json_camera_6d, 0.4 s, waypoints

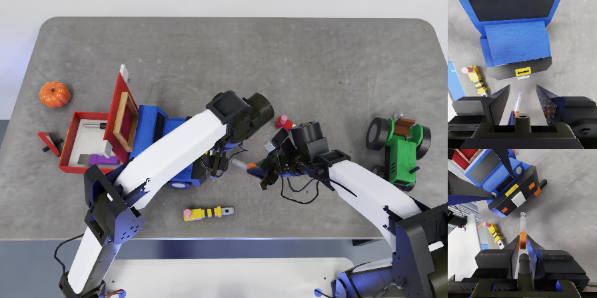R 73 53 807, -73 15 66, 53 -49 69, 13. L -19 -5 768, -19 18 97, 22 -95 22, 55. Camera 835, 1 -41 -91
{"right": {"position": [0.073, 0.053, 0.807], "rotation": [-0.429, -0.857, -0.285, 0.527, -0.494, 0.692], "gripper": 0.013}, "left": {"position": [-0.019, -0.005, 0.768], "rotation": [-0.955, -0.258, -0.143, 0.224, -0.950, 0.220], "gripper": 0.055}}

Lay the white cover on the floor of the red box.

{"right": {"position": [0.066, 0.056, 0.809], "rotation": [-0.510, -0.734, -0.448, 0.389, -0.662, 0.640], "gripper": 0.000}, "left": {"position": [-0.022, -0.007, 0.796], "rotation": [-0.986, -0.131, -0.102, 0.087, -0.930, 0.356], "gripper": 0.055}}
